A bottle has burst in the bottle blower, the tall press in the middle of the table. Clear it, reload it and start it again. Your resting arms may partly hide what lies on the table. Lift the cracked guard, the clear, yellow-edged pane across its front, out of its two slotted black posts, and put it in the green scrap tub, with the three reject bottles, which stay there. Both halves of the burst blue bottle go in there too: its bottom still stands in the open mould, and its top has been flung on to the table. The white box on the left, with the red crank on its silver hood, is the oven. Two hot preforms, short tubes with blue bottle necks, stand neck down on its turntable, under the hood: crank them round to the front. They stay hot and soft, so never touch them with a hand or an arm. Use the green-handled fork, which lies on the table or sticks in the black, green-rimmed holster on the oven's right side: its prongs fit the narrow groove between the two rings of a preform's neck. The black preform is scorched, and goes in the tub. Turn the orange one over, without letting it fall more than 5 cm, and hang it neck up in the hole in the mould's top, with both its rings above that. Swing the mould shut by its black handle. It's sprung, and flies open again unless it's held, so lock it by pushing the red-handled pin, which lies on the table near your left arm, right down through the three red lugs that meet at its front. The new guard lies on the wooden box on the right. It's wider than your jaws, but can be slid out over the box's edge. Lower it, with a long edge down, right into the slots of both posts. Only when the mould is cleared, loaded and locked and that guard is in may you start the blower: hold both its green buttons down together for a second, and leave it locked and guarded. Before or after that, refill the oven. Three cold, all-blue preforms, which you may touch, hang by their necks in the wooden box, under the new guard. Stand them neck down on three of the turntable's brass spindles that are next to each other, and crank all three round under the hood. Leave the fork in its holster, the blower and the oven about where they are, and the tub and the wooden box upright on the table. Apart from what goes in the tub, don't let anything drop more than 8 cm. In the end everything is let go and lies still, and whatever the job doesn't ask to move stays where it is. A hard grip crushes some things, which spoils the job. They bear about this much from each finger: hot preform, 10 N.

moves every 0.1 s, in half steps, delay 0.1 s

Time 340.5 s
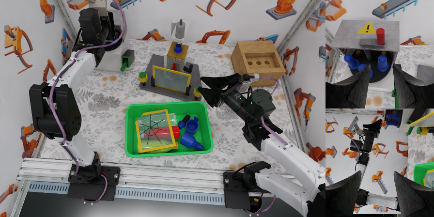C562 R537642350438499578499600500059 L444643423501521598600501499040

L502476524507500496500
L500482518507500496500
L501482514507500496500
L502480510507500496500
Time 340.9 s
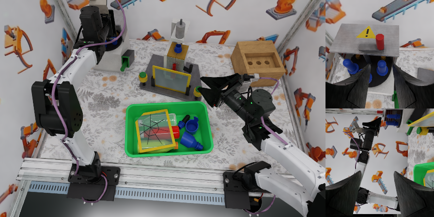C562 R537642350438499578499600500059 L444643426501521598600501499040

L502476508507500496500
L502474508507500496500
L502474508507500496500
L502476508507500496500
L501480506507500496500
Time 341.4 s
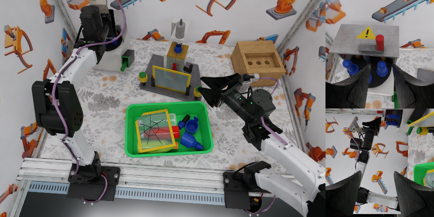C562 R537642350438499578499600500059 L444642426501520598600501499040

L501486504
L500490502
L500492502
L500494502
